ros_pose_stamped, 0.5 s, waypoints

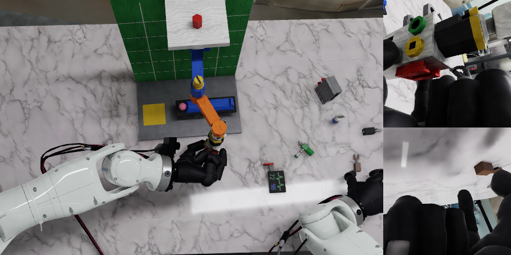R 352 -490 39, 76 -4 -65, 5 100 0, 34, tips -20 -133 199, -7 -172 193, -30 -137 94, -13 -136 82, 2 -128 80. L 405 -81 168, 82 -34 -46, -38 -92 -1, 33, tips -36 144 188, -25 178 183, -29 139 86, -18 136 76, 1 130 70. Camera 165 -24 1124, 29 0 -96, -2 -100 0
right_pose: {position: {x: 0.3523, y: -0.4902, z: 0.0390}, orientation: {x: 0.026, y: 0.907, z: -0.009, w: 0.420}}
right_gripper: {position: 0.0335}
right_thumb: {thumb_x: -0.0196, thumb_y: -0.1334, thumb_z: 0.1994}
right_index: {index_x: -0.0071, index_y: -0.1718, index_z: 0.1929}
right_middle: {middle_x: -0.0297, middle_y: -0.1375, middle_z: 0.0945}
right_ring: {ring_x: -0.0133, ring_y: -0.1362, ring_z: 0.0825}
right_little: {little_x: 0.0019, little_y: -0.1284, little_z: 0.0802}
left_pose: {position: {x: 0.4046, y: -0.0808, z: 0.1684}, orientation: {x: 0.836, y: -0.170, z: 0.512, w: 0.097}}
left_gripper: {position: 0.0333}
left_thumb: {thumb_x: -0.0356, thumb_y: 0.1441, thumb_z: 0.1881}
left_index: {index_x: -0.0248, index_y: 0.1779, index_z: 0.1832}
left_middle: {middle_x: -0.0289, middle_y: 0.1388, middle_z: 0.0855}
left_ring: {ring_x: -0.0179, ring_y: 0.1357, ring_z: 0.0756}
left_little: {little_x: 0.0010, little_y: 0.1302, little_z: 0.0696}

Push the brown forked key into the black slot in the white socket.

right_pose: {position: {x: 0.3522, y: -0.4901, z: 0.0388}, orientation: {x: 0.026, y: 0.907, z: -0.010, w: 0.420}}
right_gripper: {position: 0.0324}
right_thumb: {thumb_x: -0.0196, thumb_y: -0.1332, thumb_z: 0.1995}
right_index: {index_x: -0.0072, index_y: -0.1719, index_z: 0.1930}
left_pose: {position: {x: 0.4052, y: -0.0807, z: 0.1755}, orientation: {x: 0.835, y: -0.176, z: 0.512, w: 0.099}}
left_gripper: {position: 0.0000}
left_thumb: {thumb_x: -0.0359, thumb_y: 0.1443, thumb_z: 0.1880}
left_index: {index_x: -0.0249, index_y: 0.1780, index_z: 0.1832}
